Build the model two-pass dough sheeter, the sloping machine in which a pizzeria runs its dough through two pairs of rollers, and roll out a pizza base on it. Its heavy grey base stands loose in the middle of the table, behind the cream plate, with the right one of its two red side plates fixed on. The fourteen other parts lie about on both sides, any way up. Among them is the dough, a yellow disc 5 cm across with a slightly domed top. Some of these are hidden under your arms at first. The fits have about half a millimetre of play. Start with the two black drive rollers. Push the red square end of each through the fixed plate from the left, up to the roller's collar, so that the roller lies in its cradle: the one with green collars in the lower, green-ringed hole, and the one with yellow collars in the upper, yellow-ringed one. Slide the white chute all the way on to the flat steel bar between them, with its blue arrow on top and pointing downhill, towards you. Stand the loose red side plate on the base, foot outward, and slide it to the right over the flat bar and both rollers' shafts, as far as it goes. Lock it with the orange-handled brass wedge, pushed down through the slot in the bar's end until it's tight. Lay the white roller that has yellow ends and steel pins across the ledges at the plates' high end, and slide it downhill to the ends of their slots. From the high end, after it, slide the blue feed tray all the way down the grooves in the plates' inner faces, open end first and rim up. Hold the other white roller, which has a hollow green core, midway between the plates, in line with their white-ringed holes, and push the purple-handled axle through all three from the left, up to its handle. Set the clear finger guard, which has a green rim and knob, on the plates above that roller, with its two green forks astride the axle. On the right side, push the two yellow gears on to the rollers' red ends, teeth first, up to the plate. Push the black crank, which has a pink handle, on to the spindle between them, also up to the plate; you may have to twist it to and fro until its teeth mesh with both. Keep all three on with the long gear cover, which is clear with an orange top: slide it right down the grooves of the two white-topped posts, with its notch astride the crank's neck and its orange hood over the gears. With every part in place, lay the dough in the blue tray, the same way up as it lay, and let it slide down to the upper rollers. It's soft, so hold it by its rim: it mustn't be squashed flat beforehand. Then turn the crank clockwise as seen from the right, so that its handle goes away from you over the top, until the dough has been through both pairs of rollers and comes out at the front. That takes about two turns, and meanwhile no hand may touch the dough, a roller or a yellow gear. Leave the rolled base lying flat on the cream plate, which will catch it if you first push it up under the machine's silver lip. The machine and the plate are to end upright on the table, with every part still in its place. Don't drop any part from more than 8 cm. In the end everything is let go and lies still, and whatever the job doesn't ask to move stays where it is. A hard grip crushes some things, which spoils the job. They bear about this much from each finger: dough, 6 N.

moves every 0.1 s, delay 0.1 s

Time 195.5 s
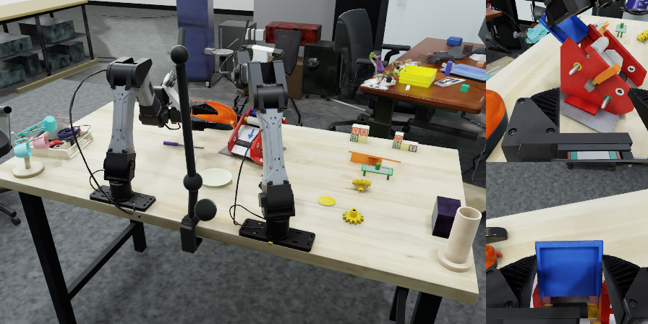C530 R526643617544557569585499447083 L480653603600505502502501400092

R495505493
R494507491
R492508489
R493508489
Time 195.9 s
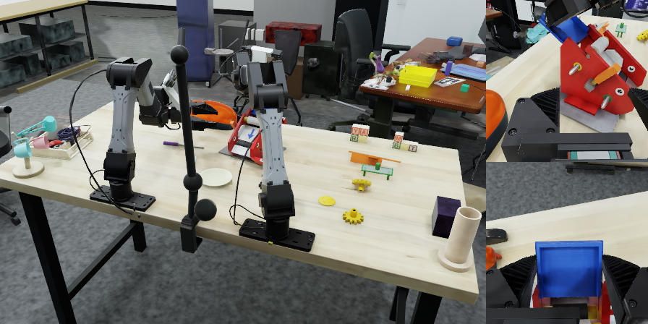C530 R526643617545555570584499446083 L480653603600505502502501400092

R491509489498499502500
R490511487497499502500
R490511488497499502500
R490512487497498502500
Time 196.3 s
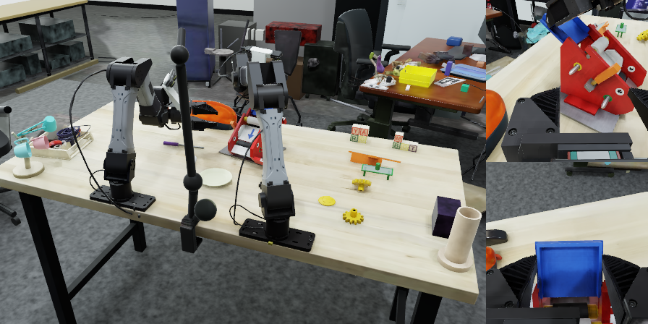C530 R526643616546554570584499446083 L480653603600505502502501400092

R489514486496498502500
R490513487496498502500
R490513487496498503500
R489514486496498503500
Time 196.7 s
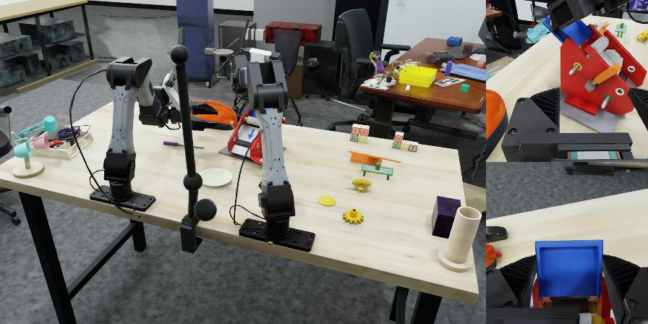C530 R525644614546554570584499446083 L480653603600505502502501400092

R490513488496499502500
R492511490497499502500
R493509492497498502500
R493509492497498502500
